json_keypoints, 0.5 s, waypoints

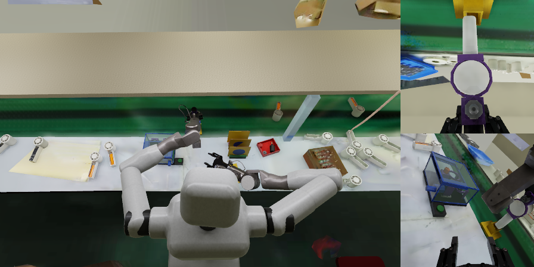R 361 -25 149, 60 74 -30, 75 -39 53, 47. L 615 48 212, 83 2 -56, -6 100 -5, 30. Camera -139 25 1234, 52 -1 -85, -1 -100 0
{"right": {"points": [289.2, -113.6, 185.5, 335.9, -11.6, 131.3, 386.3, -37.9, 166.6]}, "left": {"points": [516.3, 45.8, 279.4, 614.0, 72.9, 210.5, 616.7, 23.2, 212.9]}}

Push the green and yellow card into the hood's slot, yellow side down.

{"right": {"points": [289.2, -113.7, 185.4, 335.8, -11.6, 131.1, 386.4, -38.0, 166.6]}, "left": {"points": [527.7, 40.2, 274.0, 626.2, 55.1, 206.3, 627.2, 35.2, 206.4]}}
